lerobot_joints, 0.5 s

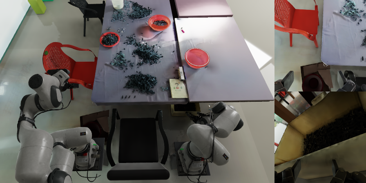R joints -51 96 7 -85 104 129 -138, 460 -548 134, 74 42 -53, 2 -80 -60, 66. L joints 9 -63 4 -164 -3 127 10, 339 472 864, 44 1 -90, 8 -100 3, 89. Camera -169 -19 1756, 48 3 -88, 4 -100 -1
{"right_j1.pos": -50.9, "right_j2.pos": 96.0, "right_j3.pos": 7.1, "right_j4.pos": -84.7, "right_j5.pos": 103.6, "right_j6.pos": 129.2, "right_j7.pos": -138.4, "right_grip.pos": 74, "left_j1.pos": 8.6, "left_j2.pos": -62.9, "left_j3.pos": 3.8, "left_j4.pos": -164.2, "left_j5.pos": -3.1, "left_j6.pos": 126.9, "left_j7.pos": 10.1, "left_grip.pos": 99}

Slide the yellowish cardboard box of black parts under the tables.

{"right_j1.pos": -50.3, "right_j2.pos": 94.5, "right_j3.pos": 4.5, "right_j4.pos": -87.7, "right_j5.pos": 102.2, "right_j6.pos": 130.2, "right_j7.pos": -137.2, "right_grip.pos": 74, "left_j1.pos": 8.6, "left_j2.pos": -62.9, "left_j3.pos": 3.8, "left_j4.pos": -164.2, "left_j5.pos": -3.1, "left_j6.pos": 126.9, "left_j7.pos": 10.1, "left_grip.pos": 99}
